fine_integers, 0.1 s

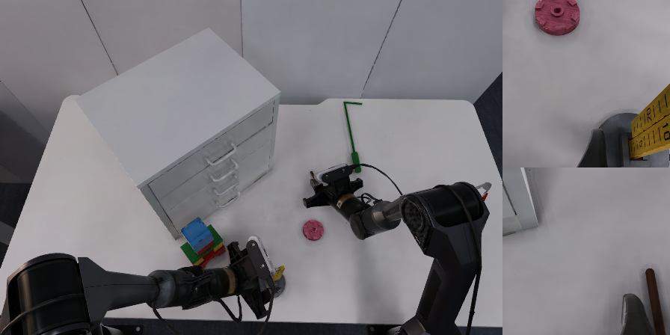R 403 -184 54, 75 30 -59, 36 -93 -1, 35. L 140 -27 106, 24 -64 -73, -92 -40 4, 69. Camera -11 6 892, 48 0 -88, -1 -100 -1
40309,-18380,5407,-26078,-4842,-13307,3452,14024,-2679,10557,21640,-13908,8198,6862

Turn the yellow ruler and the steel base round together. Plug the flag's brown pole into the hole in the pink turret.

40628,-18852,5094,-26194,-4721,-13332,3500,14025,-3146,11630,22754,-13222,7105,6972
